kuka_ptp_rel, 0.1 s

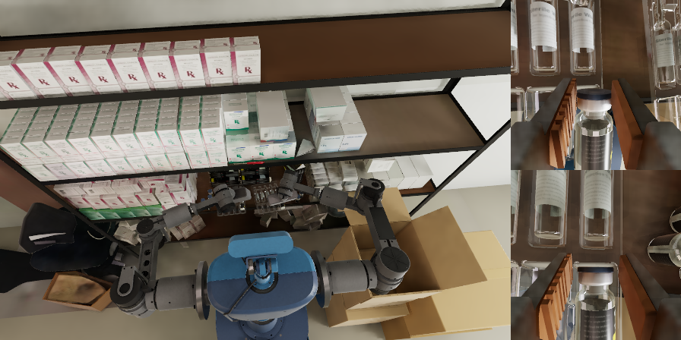R joints -10 85 -67 60 78 56, 461 -143 46, 38 -4 -92, 14 -98 11, 26. L joints 6 87 -73 -72 69 -76, 463 57 75, 30 -24 -92, 3 -96 26, 19. Camera -175 25 1278, 56 -4 -83, -9 -100 -1

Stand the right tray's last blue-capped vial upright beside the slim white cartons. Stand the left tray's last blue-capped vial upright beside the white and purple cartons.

R: PTP_REL {A1 0.05, A2 0.03, A3 0.08, A4 0.16, A5 -0.01, A6 -0.07}
R: GRIP(14.9)
L: GRIP(15.0)
